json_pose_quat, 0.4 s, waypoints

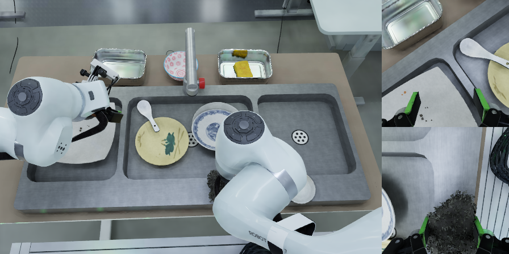R 246 -121 89, 3 -7 -100, -100 -6 -3, 64. L 480 222 115, 47 -20 -86, -51 -86 -8, 80. Camera -4 4 878, 48 -3 -88, -4 -100 2
{"right": {"position": [0.246, -0.121, 0.089], "rotation": [0.015, 0.727, -0.686, 0.035], "gripper": 0.064}, "left": {"position": [0.480, 0.222, 0.115], "rotation": [0.033, 0.928, -0.263, 0.263], "gripper": 0.080}}

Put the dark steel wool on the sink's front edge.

{"right": {"position": [0.245, -0.121, 0.085], "rotation": [0.011, 0.721, -0.692, 0.036], "gripper": 0.024}, "left": {"gripper": 0.081}}
